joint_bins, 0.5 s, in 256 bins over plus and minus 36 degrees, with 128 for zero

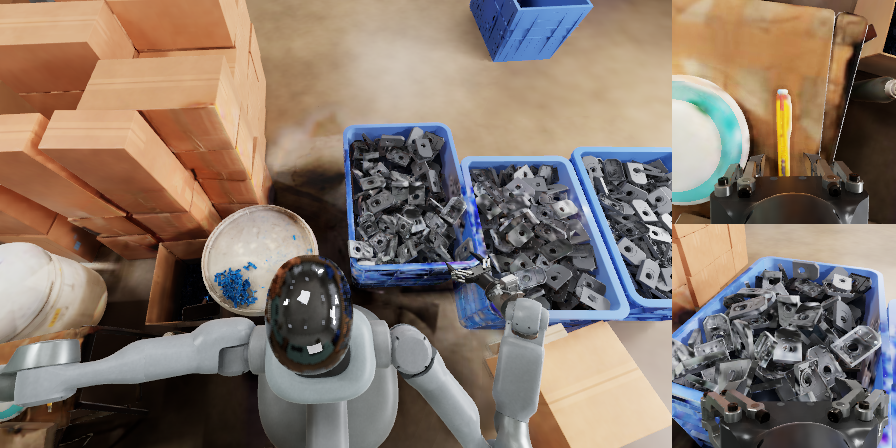R joints -132 51 112 122 52 -35 -51, 305 -459 547, 76 30 -58, 37 -93 1, 97. L joints 34 29 82 -45 -88 12 71, -109 858 487, 0 0 -100, 34 -94 0, 43. Camera -47 -39 1570, 42 0 -91, 1 -100 0

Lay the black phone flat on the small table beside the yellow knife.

128 128 128 128 128 128 128 255 160 175 97 74 142 109 122 117
